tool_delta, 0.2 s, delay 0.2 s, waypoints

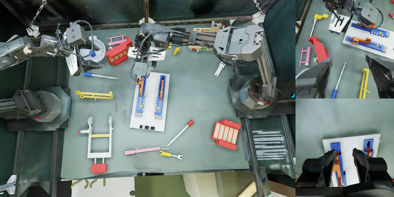R -2 781 357, 6 98 -18, 98 -10 -20, 30. L -179 610 315, 71 67 21, 27 1 -96, 63. Camera 861, -1 97 26, 100 1 0

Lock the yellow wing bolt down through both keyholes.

R532536492489528519502 L545491480486514509501
